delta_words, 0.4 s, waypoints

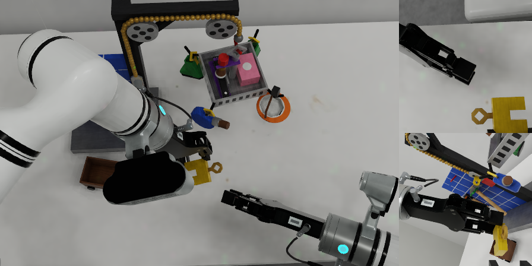R 52 663 178, -90 19 39, 32 90 30, 27. L -11 654 243, 35 93 9, -93 36 -10, 34. Camera 794, 0 92 40, 100 0 0

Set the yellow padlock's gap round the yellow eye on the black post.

R left 7 down 1 away 6 tipaway 0 open 1 L right 0 tipaway 0 close 11
